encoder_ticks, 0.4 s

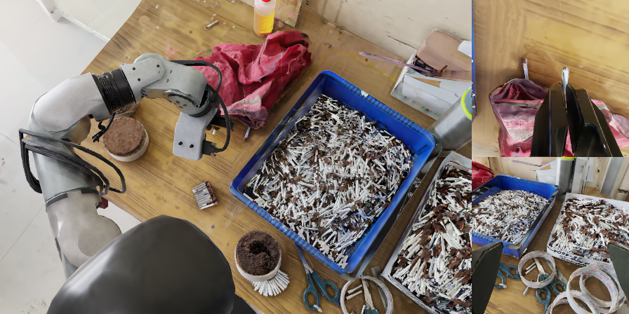R joints 10 -41 -89 -43 52 71 70, 176 -261 218, 85 45 -26, 46 -89 -1, 82. L joints -86 85 -73 6 9 -42 -67, 289 219 65, 19 -7 -98, -44 88 -15, 4. Camera 102 -44 756, 23 26 -94, 71 -70 -2
2162,1578,1032,1563,2640,2860,2849,82,1068,3013,1215,2122,2156,1566,1291,4

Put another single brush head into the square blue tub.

2162,1578,1032,1563,2640,2860,2849,82,1030,3001,1223,2055,2109,1642,1218,0
